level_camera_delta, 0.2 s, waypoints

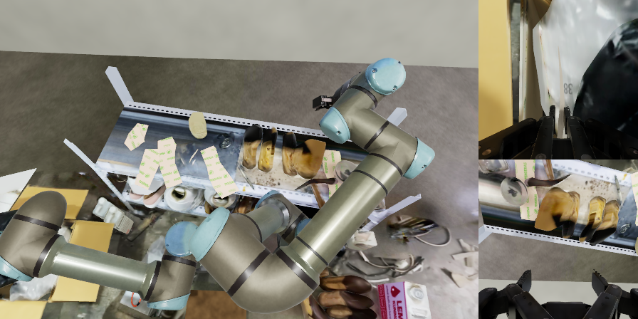R 312 657 555, -1 88 47, -100 0 -1, 88. L -901 1317 194, 1 100 0, -100 1 -2, 15. Camera 1605, 1 88 48, 100 -2 0

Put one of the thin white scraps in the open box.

L498546500500500500490
